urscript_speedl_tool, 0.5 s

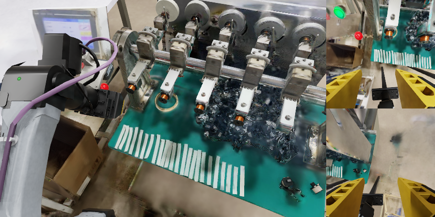R 535 461 138, 6 87 49, 98 5 -20, 62. L -193 474 320, 12 89 43, 97 -1 -25, 63. Camera 754, -7 85 53, 100 9 0

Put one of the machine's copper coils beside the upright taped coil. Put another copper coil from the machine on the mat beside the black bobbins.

speedl(in_tool([-0.054, -0.279, 0.029, 0.19, 0.12, 0.23]), a=5) # right
rq_move(85) # right
speedl(in_tool([-0.007, 0.136, 0.051, -0.12, 0.18, 0.15]), a=5) # left
rq_move(85) # left
